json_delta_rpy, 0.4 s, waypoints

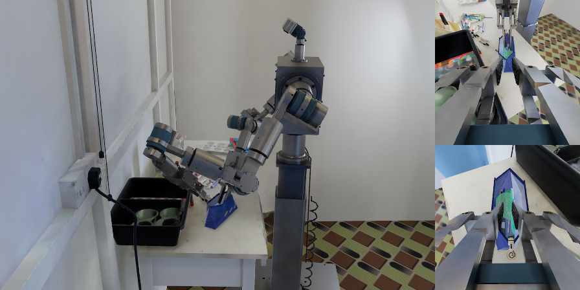R 282 277 68, 24 66 -72, 94 -35 -1, 17. L 345 437 175, -27 -68 -68, -93 36 1, 19. Camera 83 1828 880, 13 -93 -34, -99 -14 0

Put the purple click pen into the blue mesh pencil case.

{"right": {"position": {"x": -0.4, "y": 1.0, "z": 1.5}, "rotation": {"roll": 0.3, "pitch": -0.1, "yaw": 0.1}, "grip": 0.20}, "left": {"position": {"x": 0.0, "y": -0.1, "z": 0.2}, "grip": 0.21}}
